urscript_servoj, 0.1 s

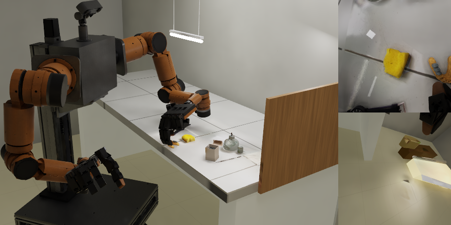R joints 85 -99 55 69 -104 -126 -44, 335 -547 119, 77 0 -64, 1 100 0, 150, tips -94 -46 167, -184 -207 115, -160 -231 111, -37 -90 42, -19 -109 34. L joints -102 -84 -97 81 -92 -89 -78, 324 124 49, 0 4 -100, 35 -94 -4, 87, tips -97 65 156, -129 156 153, -104 176 151, -37 91 43, -18 109 35. Camera 949 -1612 854, -33 88 -34, 94 35 0
servoj([1.4859, -1.7235, 0.9658, 1.2086, -1.8156, -2.1968, -0.7674]) # right
rq_move(0) # right
set_thumb([-0.094, -0.046, 0.167]) # right
set_index([-0.184, -0.207, 0.115]) # right
set_middle([-0.160, -0.231, 0.111]) # right
set_ring([-0.037, -0.090, 0.042]) # right
set_little([-0.019, -0.109, 0.034]) # right
servoj([-1.7766, -1.4625, -1.6954, 1.4096, -1.5992, -1.5449, -1.3584]) # left
rq_move(108) # left
set_thumb([-0.097, 0.065, 0.156]) # left
set_index([-0.129, 0.156, 0.153]) # left
set_middle([-0.104, 0.176, 0.151]) # left
set_ring([-0.037, 0.091, 0.043]) # left
set_little([-0.018, 0.109, 0.035]) # left

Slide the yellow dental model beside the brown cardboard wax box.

set_index([-0.184, -0.207, 0.116]) # right
set_middle([-0.160, -0.230, 0.112]) # right
set_ring([-0.038, -0.091, 0.042]) # right
servoj([-1.7781, -1.4626, -1.6948, 1.3990, -1.5991, -1.5451, -1.3486]) # left
rq_move(109) # left
set_index([-0.128, 0.156, 0.153]) # left
set_ring([-0.037, 0.091, 0.042]) # left
set_little([-0.019, 0.109, 0.035]) # left
